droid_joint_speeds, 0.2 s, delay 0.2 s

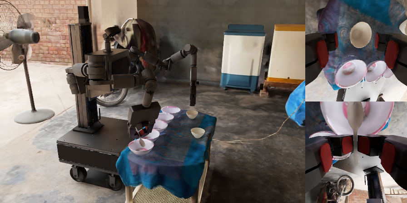R joints 11 59 -12 -70 -51 -91 -99, 339 -285 90, -33 34 -88, -71 -71 -1, 2. L joints -146 -66 110 -73 -61 107 -36, 550 367 110, 12 -44 -89, 16 -88 46, 106. Camera 941 -1677 878, -32 88 -34, 94 34 0

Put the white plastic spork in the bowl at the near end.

[-0.04, 0.00, -0.04, -0.08, -0.06, 0.12, 0.03, 1.00, 0.00, 0.00, 0.00, 0.00, 0.00, 0.00, 0.00, 0.00]
